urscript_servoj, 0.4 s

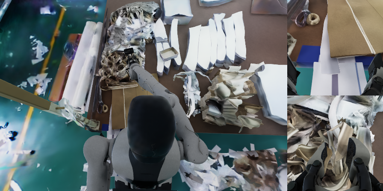R joints 9 -112 -42 -28 47 25 8, 695 138 174, 84 26 -47, 29 -96 0, 35. L joints 171 -96 -96 -122 92 -9 49, 99 264 71, 99 0 -17, 0 -100 1, 121. Camera 22 9 1166, 33 2 -94, 3 -100 -1
servoj([0.1519, -1.9525, -0.7408, -0.4838, 0.8170, 0.4438, 0.1436]) # right
rq_move(182) # right
servoj([2.9858, -1.6794, -1.6703, -2.1224, 1.6021, -0.1655, 0.8625]) # left
rq_move(0) # left

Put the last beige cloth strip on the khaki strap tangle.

servoj([0.1520, -1.9563, -0.7399, -0.4840, 0.8179, 0.4491, 0.1399]) # right
rq_move(175) # right
